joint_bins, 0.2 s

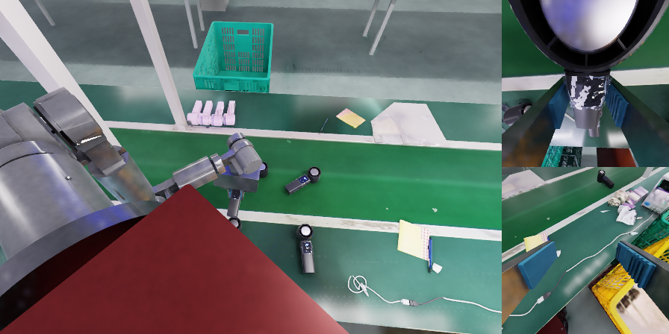R joints 113 -86 73 77 -8 -54 -159, 511 -399 233, 74 -5 -67, -4 -100 3, 74. L joints -90 -89 108 -96 1 98 -52, 295 379 109, -4 5 -100, 56 -82 -7, 37. Torso joints 333. Base. Head 43 56. Camera 40 55 881, 41 39 -82, 69 -73 -1

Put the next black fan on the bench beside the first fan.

128 128 128 128 128 128 128 255 135 127 154 121 124 128 93 82 128 128 128 128 128 128
